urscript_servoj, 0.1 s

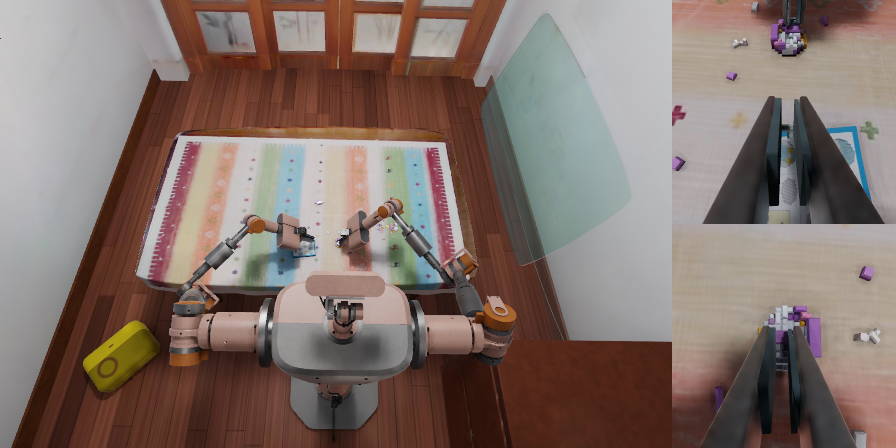R joints 146 -85 -139 -59 67 80 -57, 481 -18 33, -3 51 -86, 100 7 1, 6. L joints -111 -71 133 -95 -64 62 50, 478 118 59, 6 -76 -65, -100 -7 0, 6. Camera -184 26 1425, 48 -1 -88, 1 -100 2
servoj([2.5409, -1.4860, -2.4295, -1.0292, 1.1619, 1.4013, -0.9876]) # right
rq_move(235) # right
servoj([-1.9380, -1.2369, 2.3152, -1.6611, -1.1209, 1.0892, 0.8796]) # left
rq_move(235) # left

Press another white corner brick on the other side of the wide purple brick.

servoj([2.5387, -1.4871, -2.4330, -1.0255, 1.1592, 1.3968, -0.9884]) # right
rq_move(251) # right
rq_move(250) # left
